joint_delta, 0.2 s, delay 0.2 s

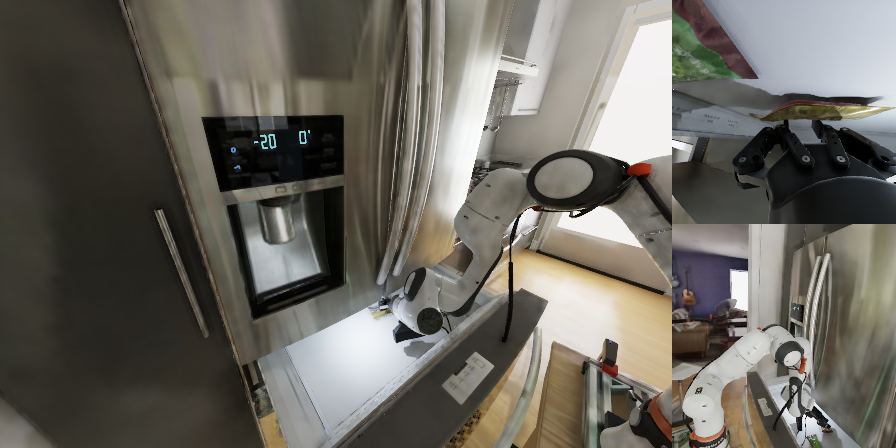R joints -22 46 22 -119 -134 128 144, 645 -79 -152, 66 -50 -55, 54 83 -11, 42. Camera 265 549 514, 67 -61 -41, -68 -73 -3

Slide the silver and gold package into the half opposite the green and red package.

R518492548502747470459501
